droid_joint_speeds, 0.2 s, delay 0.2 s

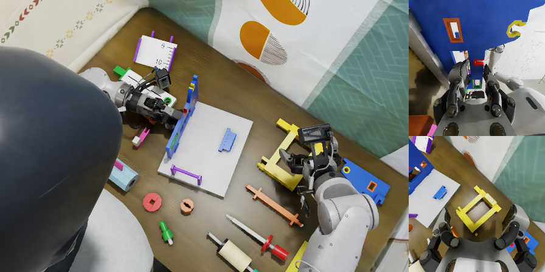R joints -70 -54 83 -92 -47 -37 46, 514 -237 151, 58 57 -57, 70 -71 0, 121. L joints 61 -71 -62 -46 -32 -31 -74, 419 84 91, 20 -98 0, 0 0 100, 29. Camera 113 -203 1105, 28 19 -94, 55 -83 0

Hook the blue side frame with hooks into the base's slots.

[0.00, 0.00, 0.00, 0.00, 0.00, 0.00, 0.00, 0.00, 0.12, 0.05, 0.00, -0.17, 0.01, 0.02, 0.06, 1.00]
